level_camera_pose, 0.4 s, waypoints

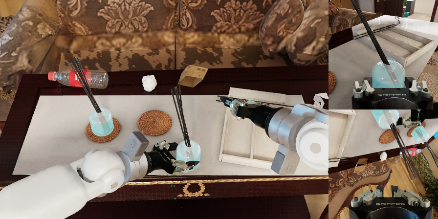R 138 648 651, -47 39 79, -86 -41 -31, 15. L 54 850 635, 71 49 50, 58 0 -82, 68. Camera 886, -2 72 69, 100 2 0
R535662413453539579414459469015 L513712409571549550558500418068

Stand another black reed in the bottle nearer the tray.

R547669417461540583420440492016 L513713408571550550558500418058
